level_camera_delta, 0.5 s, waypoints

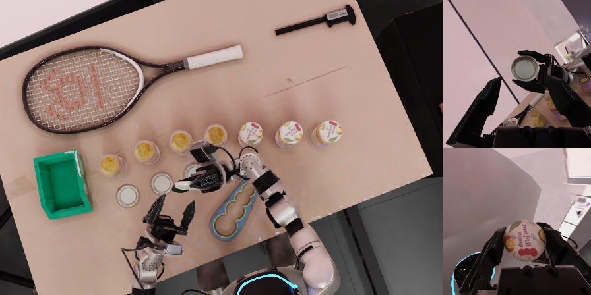R -81 1101 26, -66 -70 -27, -70 70 -12, 58. L -98 1124 -10, 45 -47 76, 82 56 -14, 72. Camera 1392, 0 99 10, 100 0 0

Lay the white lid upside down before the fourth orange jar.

R500500500500500500486 L525485533500500500497
